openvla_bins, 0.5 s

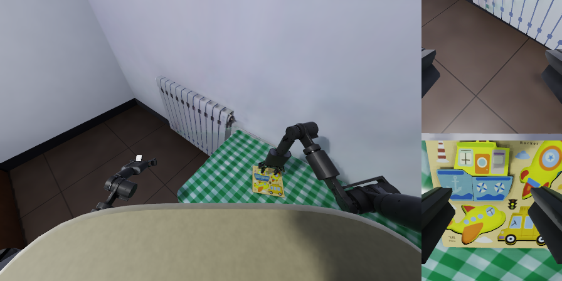R 336 184 835, 3 63 78, 99 11 -13, 60. L -397 120 907, 0 -15 99, 100 1 1, 78. Base. Camera 842, -2 -64 -77

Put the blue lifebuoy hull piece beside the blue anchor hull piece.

done
